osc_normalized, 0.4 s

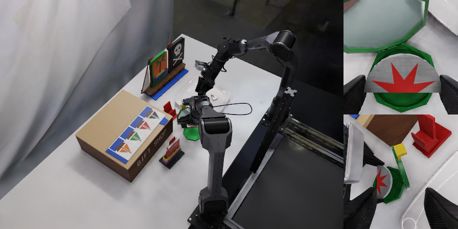R 327 -118 152, 13 69 -71, 61 -62 -49, 50. L 278 -5 53, 17 -15 -97, -68 -73 -1, 79. Camera -109 693 1158, 36 -49 -79, -81 -59 0

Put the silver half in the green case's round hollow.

[0.106, -0.122, -0.163, -0.182, -0.231, 0.330, -0.02, 0.006, 0.003, -0.006, 0.003, -0.008, -0.021, -0.37]
